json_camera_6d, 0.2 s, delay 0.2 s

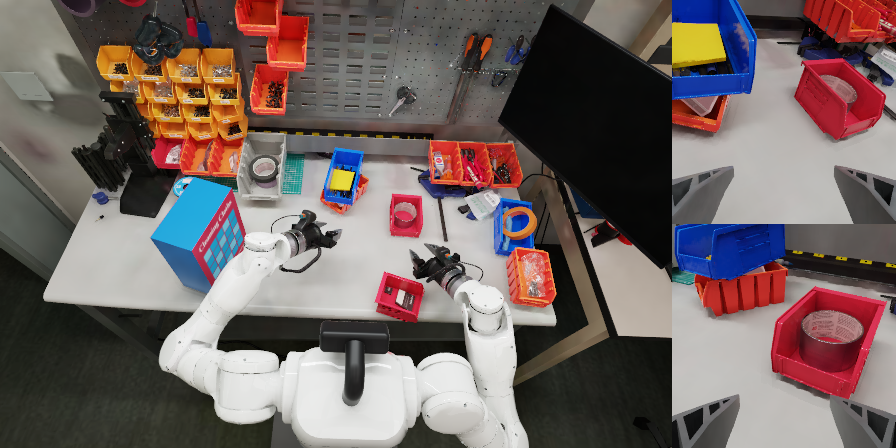R 257 83 1179, -39 -47 79, 91 -34 24, 49. L -13 15 1165, 61 -22 76, 78 33 -53, 54. Camera 1122, 3 -56 -83
{"right": {"position": [0.257, 0.083, 1.179], "rotation": [-0.156, -0.814, -0.560, 0.909, -0.340, 0.241], "gripper": 0.049}, "left": {"position": [-0.013, 0.015, 1.165], "rotation": [0.138, -0.917, -0.373, 0.780, 0.333, -0.530], "gripper": 0.054}}

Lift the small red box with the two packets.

{"right": {"position": [0.261, 0.094, 1.167], "rotation": [-0.233, -0.804, -0.547, 0.849, -0.443, 0.288], "gripper": 0.039}, "left": {"position": [-0.009, 0.033, 1.130], "rotation": [0.280, -0.870, -0.405, 0.697, 0.474, -0.537], "gripper": 0.045}}
